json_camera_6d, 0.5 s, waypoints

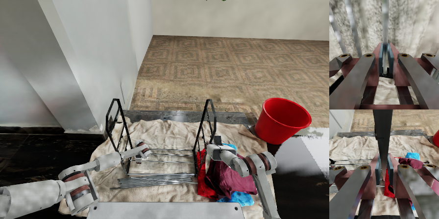R 214 163 741, 2 1 100, 100 3 -2, 11. L -172 350 1075, -12 56 82, -4 83 -56, 8. Base. Camera 1045, 0 -71 -71
{"right": {"position": [0.214, 0.163, 0.741], "rotation": [0.034, -0.999, 0.011, 0.999, 0.034, -0.018], "gripper": 0.011}, "left": {"position": [-0.172, 0.350, 1.075], "rotation": [0.992, 0.097, 0.080, -0.035, 0.826, -0.563], "gripper": 0.008}, "base": [0.000, 0.000, 0.000]}

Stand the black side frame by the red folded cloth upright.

{"right": {"position": [0.208, 0.163, 0.741], "rotation": [0.029, -1.000, 0.011, 0.999, 0.029, -0.024], "gripper": 0.000}, "left": {"position": [-0.172, 0.350, 1.075], "rotation": [0.992, 0.096, 0.081, -0.034, 0.826, -0.562], "gripper": 0.000}, "base": [0.000, 0.000, 0.000]}
